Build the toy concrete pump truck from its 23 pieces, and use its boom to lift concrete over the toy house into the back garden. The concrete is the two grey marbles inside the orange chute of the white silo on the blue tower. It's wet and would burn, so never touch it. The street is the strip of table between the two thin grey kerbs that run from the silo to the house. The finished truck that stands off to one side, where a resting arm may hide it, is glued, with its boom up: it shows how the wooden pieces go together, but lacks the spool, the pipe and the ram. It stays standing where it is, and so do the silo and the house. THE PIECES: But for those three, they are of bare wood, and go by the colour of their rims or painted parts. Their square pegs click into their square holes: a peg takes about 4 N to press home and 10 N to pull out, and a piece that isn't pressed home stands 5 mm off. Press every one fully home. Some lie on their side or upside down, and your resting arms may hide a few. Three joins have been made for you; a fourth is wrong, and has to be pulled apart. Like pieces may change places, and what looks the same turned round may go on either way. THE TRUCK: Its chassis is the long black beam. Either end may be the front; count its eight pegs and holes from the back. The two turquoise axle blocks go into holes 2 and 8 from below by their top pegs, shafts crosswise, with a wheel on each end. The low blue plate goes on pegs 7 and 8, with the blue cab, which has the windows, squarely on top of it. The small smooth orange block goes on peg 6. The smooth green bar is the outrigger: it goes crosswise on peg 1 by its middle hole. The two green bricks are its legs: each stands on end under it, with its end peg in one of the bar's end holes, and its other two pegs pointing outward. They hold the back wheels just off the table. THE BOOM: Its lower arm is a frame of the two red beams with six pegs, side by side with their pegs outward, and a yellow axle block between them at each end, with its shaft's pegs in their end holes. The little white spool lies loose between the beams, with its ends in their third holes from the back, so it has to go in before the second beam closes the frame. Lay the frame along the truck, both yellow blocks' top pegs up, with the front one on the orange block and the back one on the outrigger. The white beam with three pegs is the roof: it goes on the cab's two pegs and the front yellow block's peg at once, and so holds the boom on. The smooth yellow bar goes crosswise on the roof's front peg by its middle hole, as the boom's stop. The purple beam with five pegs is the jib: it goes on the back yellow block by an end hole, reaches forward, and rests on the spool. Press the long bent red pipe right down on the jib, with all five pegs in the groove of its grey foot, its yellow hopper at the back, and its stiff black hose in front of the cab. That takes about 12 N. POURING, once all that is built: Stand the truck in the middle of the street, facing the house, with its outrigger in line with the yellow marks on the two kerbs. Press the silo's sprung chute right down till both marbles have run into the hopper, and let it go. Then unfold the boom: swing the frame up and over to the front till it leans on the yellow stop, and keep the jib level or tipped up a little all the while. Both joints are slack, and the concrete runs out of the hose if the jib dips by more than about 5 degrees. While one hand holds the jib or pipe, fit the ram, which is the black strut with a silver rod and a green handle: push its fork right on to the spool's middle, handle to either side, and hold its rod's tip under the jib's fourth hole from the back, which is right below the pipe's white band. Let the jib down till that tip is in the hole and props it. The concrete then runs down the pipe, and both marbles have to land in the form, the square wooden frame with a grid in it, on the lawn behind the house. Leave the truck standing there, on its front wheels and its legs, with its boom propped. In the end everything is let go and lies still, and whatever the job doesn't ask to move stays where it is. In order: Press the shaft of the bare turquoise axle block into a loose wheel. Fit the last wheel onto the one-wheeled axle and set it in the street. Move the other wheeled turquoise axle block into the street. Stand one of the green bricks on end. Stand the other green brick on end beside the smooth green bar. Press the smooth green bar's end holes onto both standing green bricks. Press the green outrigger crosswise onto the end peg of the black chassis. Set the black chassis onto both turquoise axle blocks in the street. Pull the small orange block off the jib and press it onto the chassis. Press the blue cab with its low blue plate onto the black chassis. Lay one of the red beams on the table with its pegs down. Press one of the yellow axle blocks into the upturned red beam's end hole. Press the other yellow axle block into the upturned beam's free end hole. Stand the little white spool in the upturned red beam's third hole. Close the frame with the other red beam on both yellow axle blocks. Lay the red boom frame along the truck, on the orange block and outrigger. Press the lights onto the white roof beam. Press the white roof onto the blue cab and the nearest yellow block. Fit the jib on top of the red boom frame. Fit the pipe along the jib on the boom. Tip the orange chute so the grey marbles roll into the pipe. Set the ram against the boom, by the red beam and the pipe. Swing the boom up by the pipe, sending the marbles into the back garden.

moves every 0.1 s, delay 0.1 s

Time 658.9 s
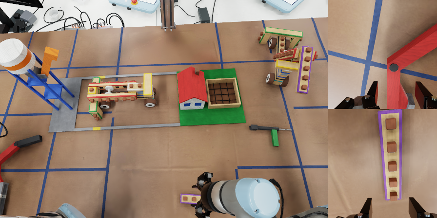C566 R514693254466594503487499401051 L328690283496597477597509521054

R502503495501497500500
R501502496
R501502496500497500500
R501502496500497500500
R502503496500497500500
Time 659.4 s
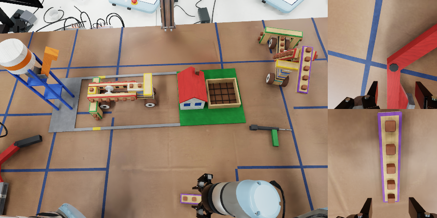C566 R515693253466594503490500401051 L328690283496597477597509521054

R502503496500497500500
R501503496
R501502497
R500501498
hold
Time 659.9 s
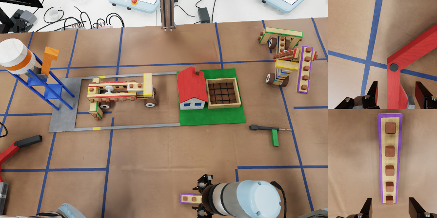C566 R515694252466594502492500400051 L328690283496597477597509521054

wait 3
R499503499
R498506499
R497509500
R496512500
R495514500
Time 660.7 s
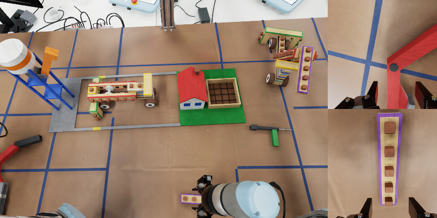C566 R515695252466594502493500400051 L328690283496597477597509521054

R495513500
R496513500
R496512500
R496511500
R497510500
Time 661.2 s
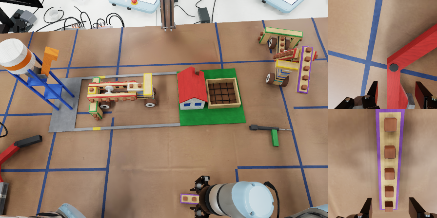C566 R513699252466594502493500400051 L328690283496597477597509521054

R497509500
R497509500
R498507500
R498507501
R498506501
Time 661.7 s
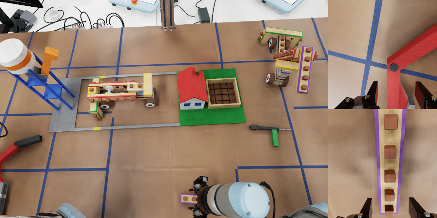C566 R512702252466594502493500400051 L328690283496597477597509521054

R498506501
R498505500
R499505500
R499504500
R499504500
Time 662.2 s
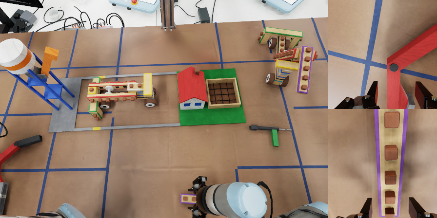C566 R512703252466594502493500400051 L328690283496597477597509521054

R499504500
R499504500
R499504501
R499504501
R499504501
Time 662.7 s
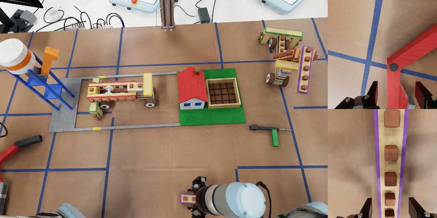C566 R512704252466594502493500400051 L328690283496597477597509521054

R499504500
R498504500
R499503500
R499502500
hold
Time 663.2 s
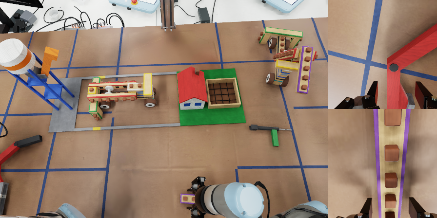C566 R511705252466594502493500400051 L328690283496597477597509521054

hold
R500501501500500500460
R500500501500500500460
R500500501500500500460
hold
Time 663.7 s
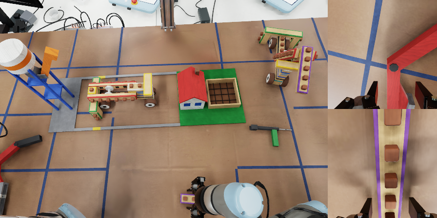C566 R511706252466594502493500400044 L328690283496597477597509521054

R500500501500500500462
R500499500500500500469
R500499500500500500469
R500499500500500500469
hold
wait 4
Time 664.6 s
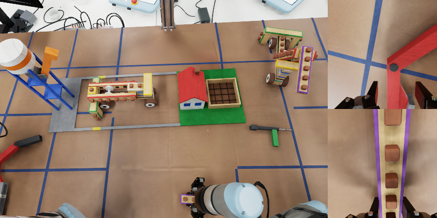C566 R511706252466594502493500400031 L328690283496597477597509521054

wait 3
R500495500
R500489500
R498475503
R495462506
R488447514
R480436520500499500490
R474427527
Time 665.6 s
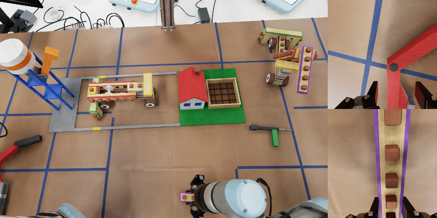C566 R510697254466594502493500400031 L328690283496597477597509521054

R469421532500498501490
R476438525
R474436527
R472433528
R467431533500498500490
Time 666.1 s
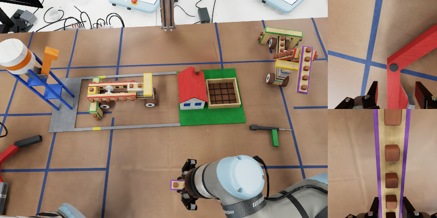C566 R502677263466594502494500400031 L328690283496597477597509521054

R463430538
R467447534
R471463530
R476478525
R479488521
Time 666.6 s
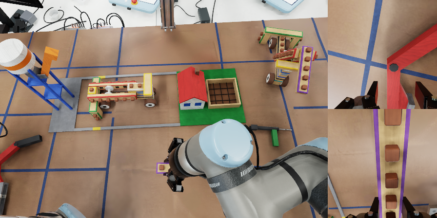C566 R493659273466594501495500400031 L328690283496597477597509521054

R481493519
R482495518500499500490
R483496518
R485497516
R485499516
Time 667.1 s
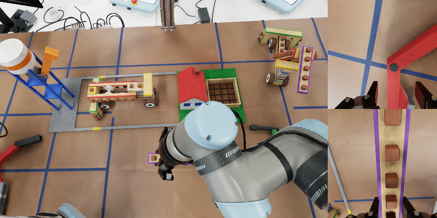C566 R487656279465594501496500400031 L328690283496597477597509521054

R485500516
R484500517
R484500517
R483501518
R483501518
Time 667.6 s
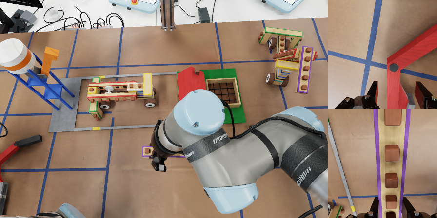C566 R483655284465594501496500400031 L328690283496597477597509521054

R483501518500499501490
R483501518
R487501514
R486501514
R486501514
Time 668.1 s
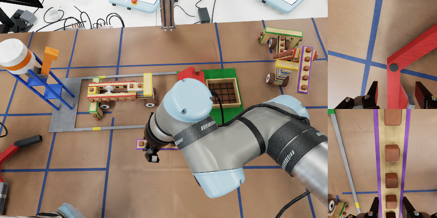C566 R478656290465594501497500400031 L328690283496597477597509521054

R484501515
R483500516
R483500517
R482500518
R483501518
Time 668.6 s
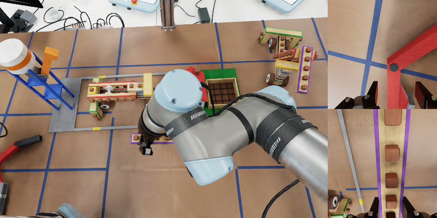C566 R474655294465594501497500400031 L328690283496597477597509521054

R483501518
R487502513
R487502513
R486502514
R485501515500499500490
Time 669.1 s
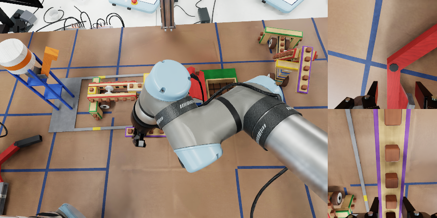C566 R469655299465593501497500400031 L328690283496597477597509521054

R484501517
R483501517
R483501518
R483501518
R483501518
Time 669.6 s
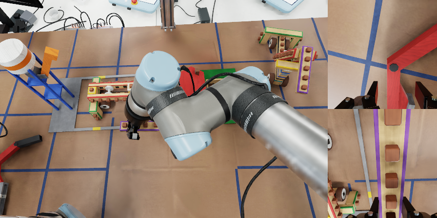C566 R465655305464593501498500400031 L328690283496597477597509521054

R487502513
R487502513
R486502513
R485502515
R484501516500499500490
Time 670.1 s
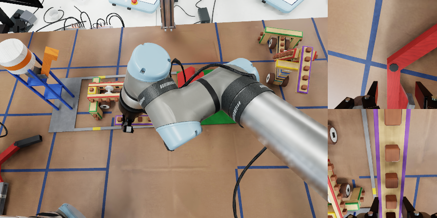C566 R461655309464593501498500400031 L328690283496597477597509521054

R483501517
R483501518
R483501518
R483502518
R487502513
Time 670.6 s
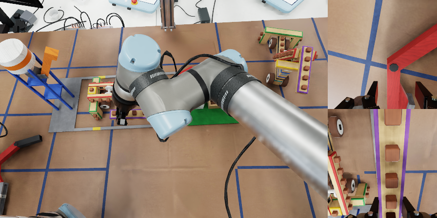C566 R456655315464593501499500400031 L328690283496597477597509521054

R486502513
R486502514
R485502515
R484502517
R483502517500499500490
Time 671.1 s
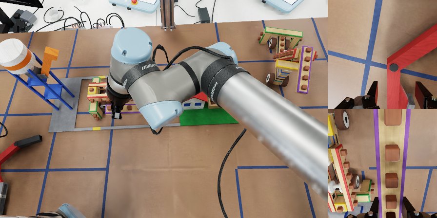C566 R452655319464593501499500400031 L328690283496597477597509521054

R483502517
R483502518
R483502518
R483503518
R483504517
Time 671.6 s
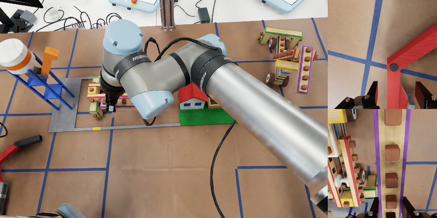C566 R447655325464593501499501400031 L328690283496597477597509521054

R483506517
R483507517
R483507517499499500490
R483507517
R483507517
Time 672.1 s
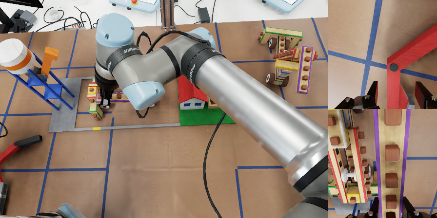C566 R442657330464593500500500400031 L328690283496597477597509521054

R483507516
R484509516
R484510515
R484512515
R484513515
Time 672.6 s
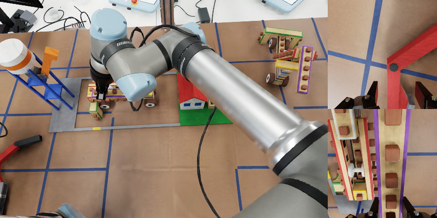C566 R438658336464593500500500400031 L328690283496597477597509521054

R484513515
R484514515500499500490
R484514515
R485514515
R488511512
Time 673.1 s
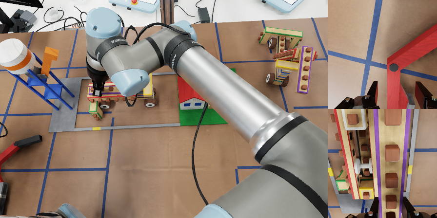C566 R433662341464593500501500400031 L328690283496597477597509521054

R489511511
R489511511
R489511511
R489511511
R489510510
